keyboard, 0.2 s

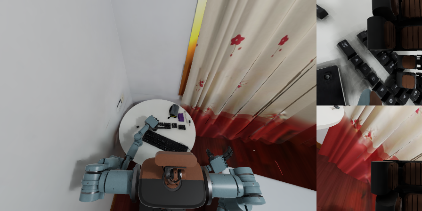R 488 1034 367, 1 62 78, -100 2 -1, 144, tips -79 -43 124, -125 -203 92, -100 -217 87, -14 -82 62, 6 -92 53. L -35 1148 673, -29 96 4, 24 3 97, 40, tips -73 77 105, -76 126 112, -54 139 112, -12 82 61, 8 92 54. Camera 1176, 1 77 64, 100 -1 0

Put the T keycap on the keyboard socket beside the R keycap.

R> x1 L> a2 f1 w1 x1 index 1 -1 0
